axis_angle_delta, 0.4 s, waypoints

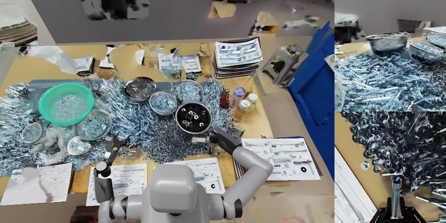R 406 -294 15, -3 -9 -100, 95 -31 0, 15. L 461 315 179, 92 -28 -27, -28 -96 3, 70. Camera -87 44 1363, 53 -2 -85, -1 -100 1

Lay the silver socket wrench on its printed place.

right position: -0.8 0.0 1.8; rotation: -0.50 0.86 0.04 0.4; gripper: 0.0
